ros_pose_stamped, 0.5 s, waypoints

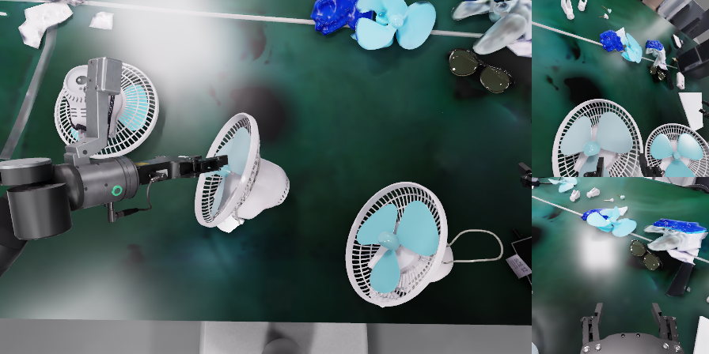R 371 -425 162, 76 30 -57, 38 -93 1, 70. L 360 116 202, 37 -63 -69, -24 -78 58, 52. Camera 147 -4 851, 27 4 -96, 1 -100 -4
right_pose: {position: {x: 0.3708, y: -0.4253, z: 0.1617}, orientation: {x: -0.869, y: -0.173, z: -0.456, w: 0.083}}
right_gripper: {position: 0.0704}
left_pose: {position: {x: 0.3597, y: 0.1165, z: 0.2016}, orientation: {x: 0.917, y: -0.051, z: 0.221, w: 0.329}}
left_gripper: {position: 0.0518}

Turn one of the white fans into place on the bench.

left_pose: {position: {x: 0.3579, y: 0.0985, z: 0.2036}, orientation: {x: 0.915, y: -0.048, z: 0.215, w: 0.339}}
left_gripper: {position: 0.0480}
